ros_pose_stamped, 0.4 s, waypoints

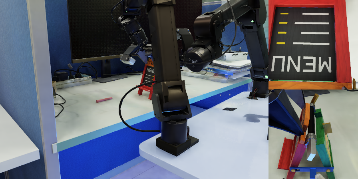R 184 70 156, 92 -19 -35, -19 -98 1, 26. L 310 58 148, -13 -49 -86, 98 -21 -2, 71. Camera -294 702 267, 71 -65 -26, -68 -74 0
right_pose: {position: {x: 0.1844, y: 0.0697, z: 0.1555}, orientation: {x: 0.818, y: -0.077, z: 0.567, w: 0.061}}
right_gripper: {position: 0.0261}
left_pose: {position: {x: 0.3097, y: 0.0581, z: 0.1477}, orientation: {x: 0.750, y: 0.608, z: -0.211, w: 0.157}}
left_gripper: {position: 0.0712}

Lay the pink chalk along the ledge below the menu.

left_pose: {position: {x: 0.3121, y: 0.0662, z: 0.1701}, orientation: {x: 0.753, y: 0.599, z: -0.217, w: 0.163}}
left_gripper: {position: 0.0720}
